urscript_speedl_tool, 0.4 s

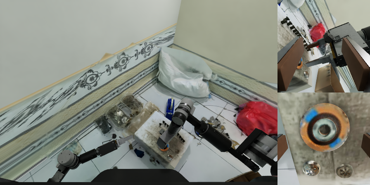R 149 781 301, -5 100 5, 73 0 68, 74. L -52 692 294, 90 1 43, 19 -90 -38, 38. Base. Camera 941, -1 75 67, 100 1 0

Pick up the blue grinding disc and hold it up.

speedl(in_tool([0.004, 0.008, -0.006, 0.01, 0.02, 0.02]), a=5) # right
rq_move(0) # right
speedl(in_tool([0.000, 0.000, 0.000, 0.00, 0.00, 0.00]), a=5) # left
rq_move(122) # left
set_base([0.000, 0.000, 0.000])
